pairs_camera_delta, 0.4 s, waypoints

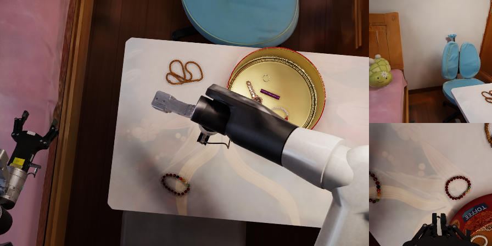R 60 19 1214, -1 13 99, 42 -90 12, 6. L -360 -6 1138, 26 -86 43, 96 25 -7, 69. Camera 1303, 0 -17 -99

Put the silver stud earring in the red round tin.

R: position x=+56 y=-44 z=-14 rotation rx=+3.7 ry=+0.7 rz=+0.5 grip=-6 | L: position x=+0 y=+0 z=+0 rotation rx=+0.1 ry=+0.1 rz=-0.1 grip=+1
